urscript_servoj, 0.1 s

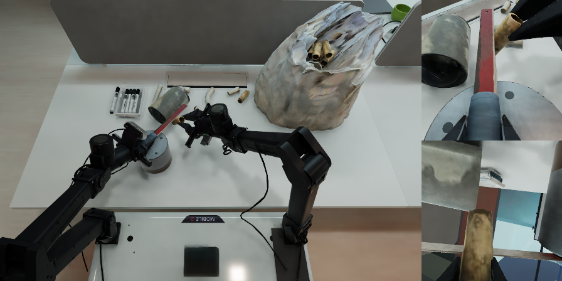R joints 41 104 59 24 -18 162, 361 74 135, 46 81 -36, -89 43 -16, 23. L joints -10 49 21 2 24 15, 281 184 132, 73 -55 -42, -61 -79 -4, 26. Camera -158 -18 879, 51 -1 -86, 0 -100 1
servoj([0.7156, 1.8131, 1.0277, 0.4175, -0.3203, 2.8232]) # right
rq_move(189) # right
servoj([-0.1711, 0.8506, 0.3593, 0.0402, 0.4214, 0.2702]) # left
rq_move(180) # left

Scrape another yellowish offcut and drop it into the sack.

servoj([0.7167, 1.7781, 1.0262, 0.3920, -0.3131, 2.8224]) # right
rq_move(255) # right
servoj([-0.1766, 0.8536, 0.3534, 0.0043, 0.4426, 0.2736]) # left
rq_move(255) # left
